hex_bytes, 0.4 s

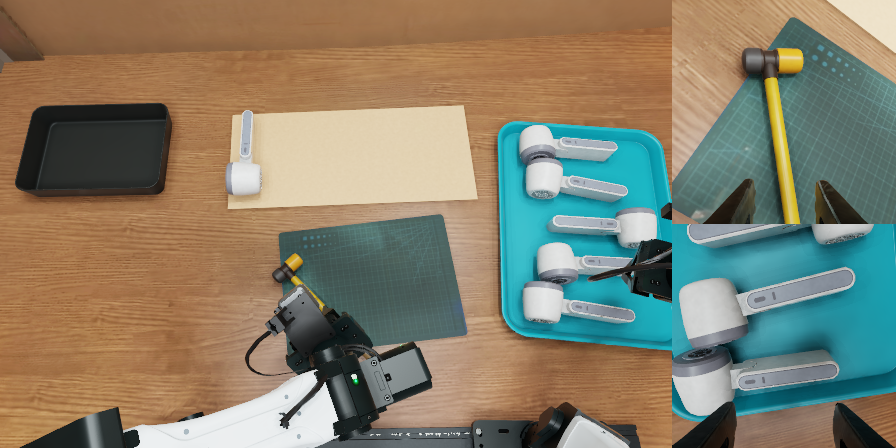R 410 637 157, 5 98 21, 96 1 -29, 47. L -42 705 115, -22 74 64, 79 -25 56, 29. Camera 801, -2 94 35, 100 2 0

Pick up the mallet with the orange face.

7FC84880A81B77F80C8147AB8307D180086980BB28
